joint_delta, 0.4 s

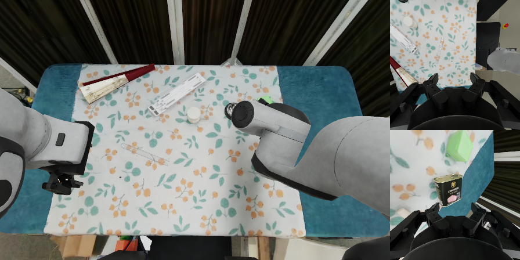R joints -3 17 5 -132 -73 136 -24, 537 -339 101, 21 -64 -74, 58 -53 62, 85. L joints -1 -40 1 -153 -1 113 46, 336 245 312, 1 -2 -100, -100 1 -1, 85. Camera 230 -17 820, 37 0 -93, 4 -100 1

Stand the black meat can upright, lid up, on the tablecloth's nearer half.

R499505497503494506496500
